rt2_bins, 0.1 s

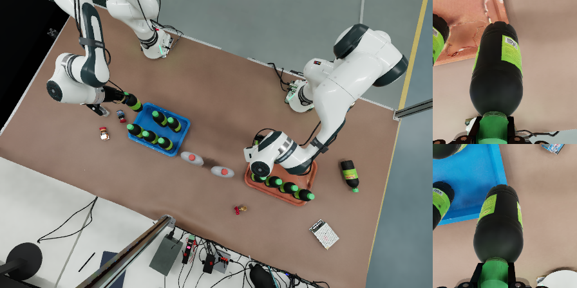R 427 -404 263, -42 10 -90, -23 -97 0, 28. L 369 367 232, -56 13 -82, -24 -97 2, 28. Camera 647 178 1193, -16 -5 -99, -36 93 1

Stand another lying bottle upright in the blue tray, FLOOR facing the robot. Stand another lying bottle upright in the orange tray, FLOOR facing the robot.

0 131 136 121 129 128 143 254 133 134 125 128 128 130 254
